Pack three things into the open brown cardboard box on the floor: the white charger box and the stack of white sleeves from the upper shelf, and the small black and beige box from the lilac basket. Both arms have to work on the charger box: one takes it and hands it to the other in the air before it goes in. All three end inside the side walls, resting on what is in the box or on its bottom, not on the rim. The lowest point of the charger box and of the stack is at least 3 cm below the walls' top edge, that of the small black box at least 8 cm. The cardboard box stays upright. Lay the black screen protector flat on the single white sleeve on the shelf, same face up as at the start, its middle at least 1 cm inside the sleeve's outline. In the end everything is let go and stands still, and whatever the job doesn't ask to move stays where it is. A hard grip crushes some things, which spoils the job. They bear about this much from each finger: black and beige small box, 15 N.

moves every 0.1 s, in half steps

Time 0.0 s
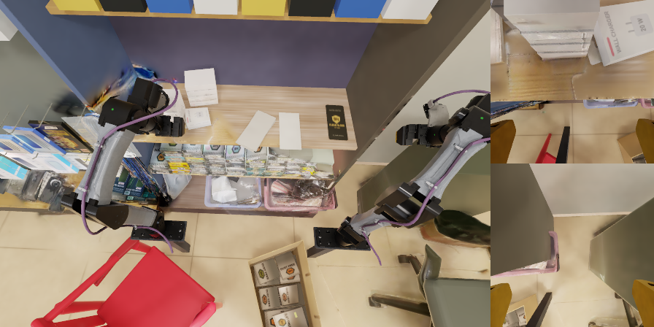C562 R640669357506587548600497492093 L434672369503588547600499494093

R485502480500500500460 L527502506498504500500
R469504458502502500460 L554504510498510500500
R452504441504502499460 L577506516496514501500
R445490432509502494470 L584500519498512500500
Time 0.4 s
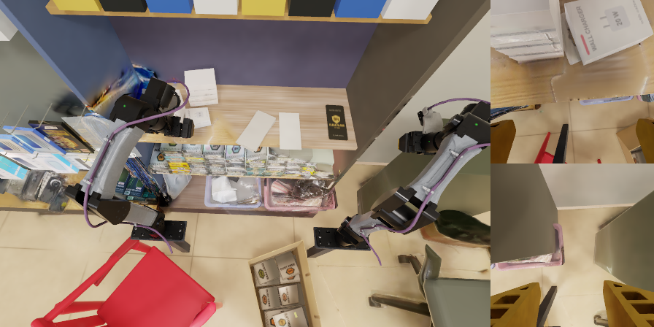C562 R635672351504589546600500491039 L443675370507590544599499486093

R439484437511502492479 L580494520500508502500
R438492443509502494493 L578494518502508502500
R432500456508500497500 L573498515501506504500
R428506465 L571500515501506504500
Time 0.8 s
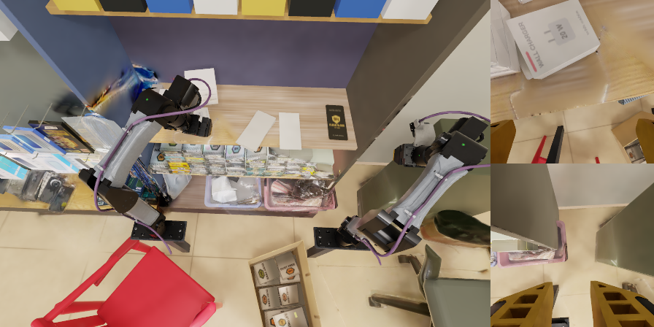C562 R625672342507587549600497491025 L458676372511590541597498477093

R421508476502498498500 L573500515501506504500
R420506482 L573504513501508504500
R423508488500502498500 L573506513501508506500
R428510491498506498500 L573506511501508506500
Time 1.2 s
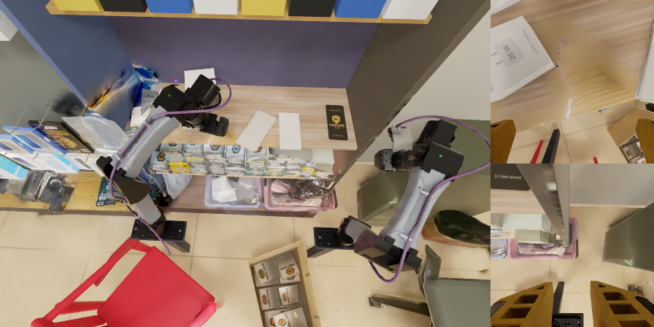C562 R609674340503587549600497498025 L472677374515591539595498469093

R433510498498508498500 L575508510501508506500
R436508504498510498500 L572510509499508506500
R442508517498512498500 L570514507499508506500
R448506530498516498500 L570516507499508506500
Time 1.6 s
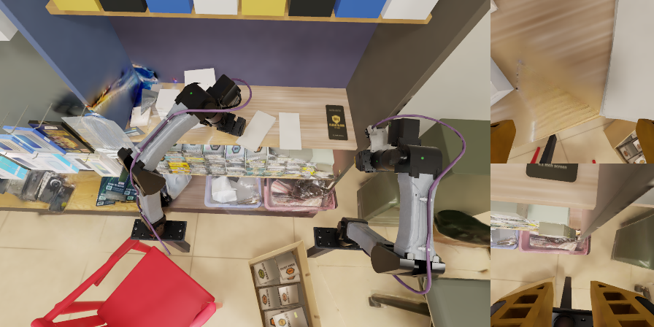C562 R595676340500589545600497505025 L487679376518591538593497462093

R459506551498518498500 L571520503499510506500
R468504566498520498500 L573522503501510506500
R479500582496520499500 L573526499501510506500
R482490590500518498500 L573528499501510506500
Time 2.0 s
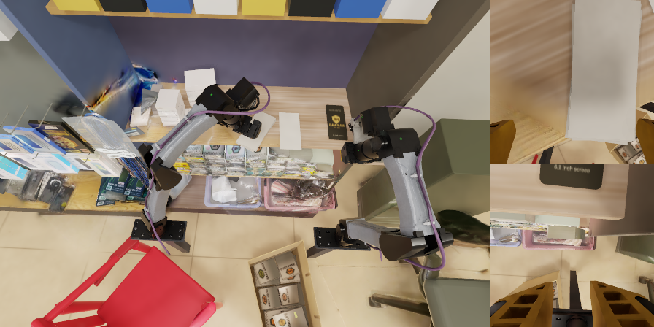C562 R588681349502594535600497501025 L501682376521591537589497455093

R488484593504516499500 L567528500501510506500
R490482591504514499500 L561530499501510506500
R494486590502512500500 L532524497499506508500
R494490592500510500500 L510514496499504508500
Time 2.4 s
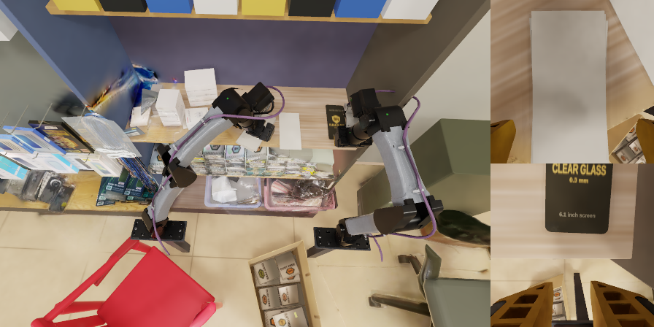C562 R586682363504595531600497496025 L511686376524590536587497451093

R500494589498510500500 L493508497499500508500
R501494585498510500500 L489504498499500506500
R505494556498508502500 L491506497501500506500
R509496545496508503500 L491504497501500506500
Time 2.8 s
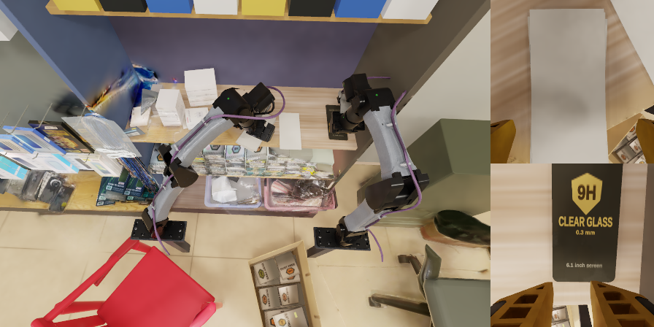C562 R585683376504596529600497494025 L511686376523591535587497450093

R512496537494506503500 L494504499501500506500
R508496539494506503500 L494500499
R506502525492504503500 L496500499
R506504513490502504500
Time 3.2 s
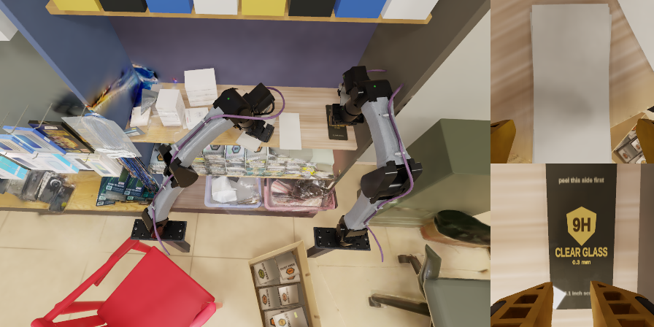C562 R586683384505595529600498491025 L510687376522591535587499451093

R509500509490502504500
R509500507492502503500
R507502505492502503500
R505504503490500504500
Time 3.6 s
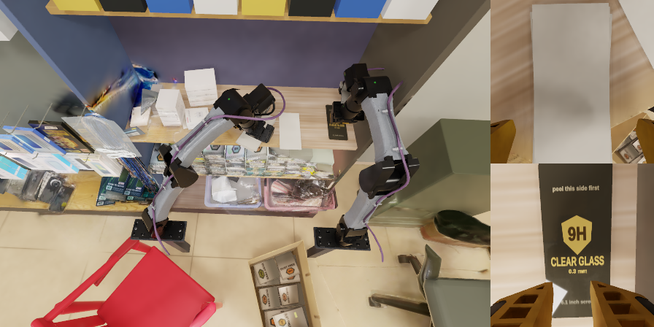C562 R588684387505596527599498490025 L510687376521591536587499451093

R505502507492500503500
R507502507492500503500
R504502499492500501500 L500494502
R503500493492498501500 L500494502
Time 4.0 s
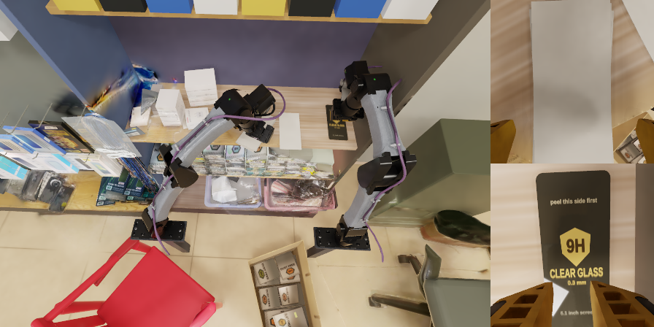C562 R588684390504596527599499489025 L510687376520591535587500451093

R500498490494498501500 L500494502
R500498488494498501500 L500494502
R500498490494498501500 L500494502
R500498490494498501500 L500494502
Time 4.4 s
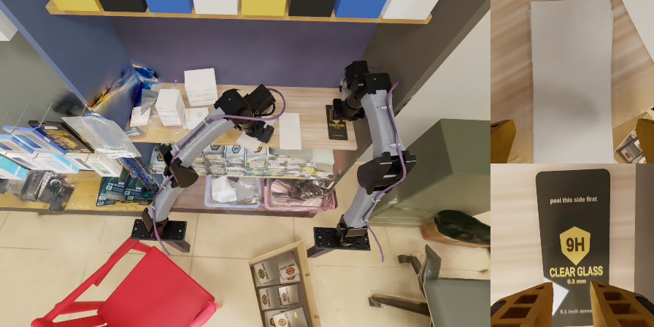C562 R588684389504596526599499489025 L510687376520591535587500450093

R501500492 L502494502
R501502494 L502494502
R501502496 L502494502
hold
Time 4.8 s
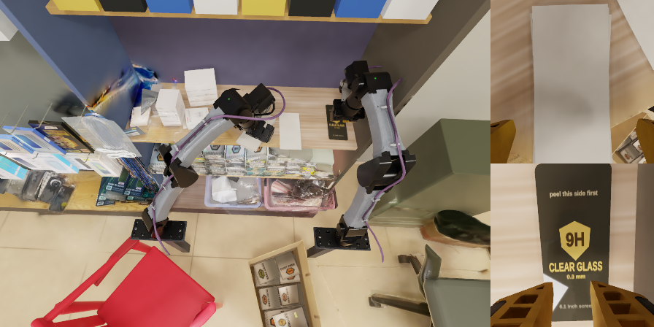C562 R588684388504597524599499490025 L510686376521591536587499450093

hold
L500506500
L498508498
L498508498
L498508500
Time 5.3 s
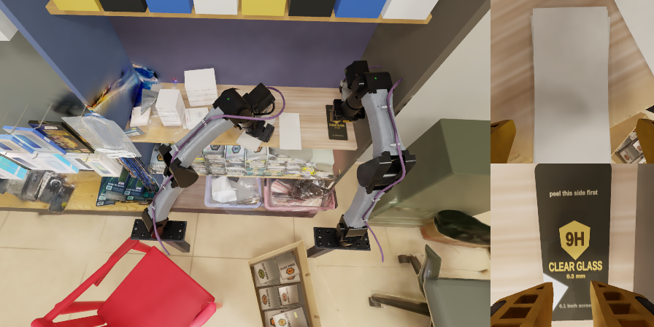C562 R588684388504597524599499490025 L510686376522591536587499450093

L498506500
L500506500
L500506498
L500504498
hold
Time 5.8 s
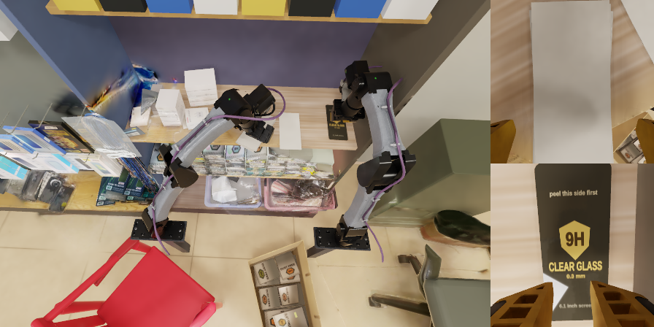C562 R588684388504597524599499490025 L510687376520591536587500450093

L500496502
L500496502
L502496500
L502496500
L502496500
L503500506
L504504510501500496500
L506506509
L508506511503502493500
